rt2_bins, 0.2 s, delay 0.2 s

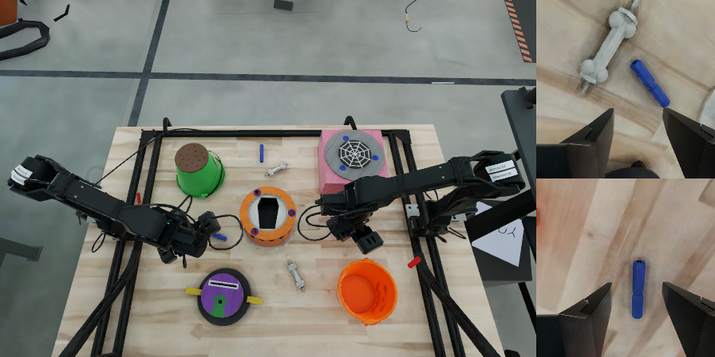R -14 -231 58, -11 -5 -99, 90 42 -12, 39. L -38 220 62, 18 -27 -95, 45 -83 32, 39. Camera -254 5 919, 44 1 -90, -1 -100 -2

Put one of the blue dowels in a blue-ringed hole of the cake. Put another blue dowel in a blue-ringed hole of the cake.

0 128 128 128 128 128 128 126 132 127 128 130 134 139 129
